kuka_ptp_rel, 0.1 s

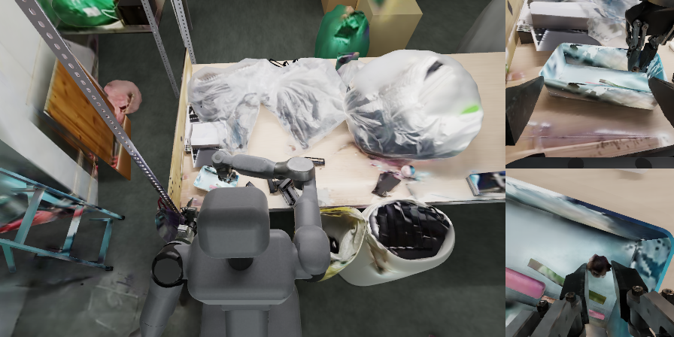R joints 17 85 -66 72 154 -21 74, 508 103 41, 17 1 -99, 8 -100 1, 23. L joints 113 -69 -34 -133 -16 3 -1, 362 219 135, 95 -16 -27, -16 -99 1, 88. Camera -177 -49 1339, 51 2 -86, 0 -100 -2

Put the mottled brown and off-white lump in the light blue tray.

R: PTP_REL {A1 -0.40, A2 0.05, A3 0.04, A4 -0.19, A5 -0.48, A6 -0.05, A7 -0.12}
R: GRIP(0.0)
